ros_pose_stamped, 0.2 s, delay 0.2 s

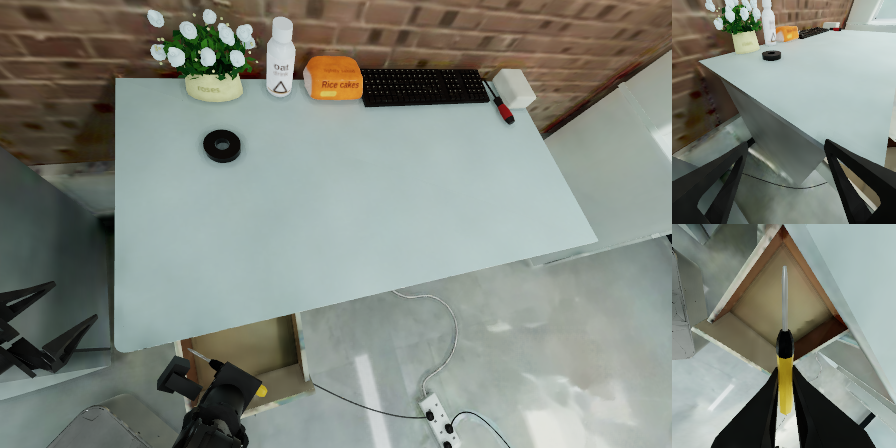R 507 -32 -17, 25 15 -96, 96 9 27, 16. L 444 257 31, 93 2 -37, 2 -100 -1, 89. Camera 589 -29 604, 42 4 -90, 57 -79 23
right_pose: {position: {x: 0.5073, y: -0.0317, z: -0.0168}, orientation: {x: 0.659, y: 0.737, z: 0.142, w: 0.046}}
right_gripper: {position: 0.0155}
left_pose: {position: {x: 0.4443, y: 0.2565, z: 0.0311}, orientation: {x: -0.828, y: -0.004, z: -0.561, w: 0.011}}
left_gripper: {position: 0.0893}

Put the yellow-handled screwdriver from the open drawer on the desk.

right_pose: {position: {x: 0.5305, y: -0.0178, z: 0.0630}, orientation: {x: 0.600, y: 0.794, z: 0.083, w: 0.053}}
right_gripper: {position: 0.0000}
left_pose: {position: {x: 0.4442, y: 0.2566, z: 0.0311}, orientation: {x: -0.828, y: -0.004, z: -0.561, w: 0.011}}
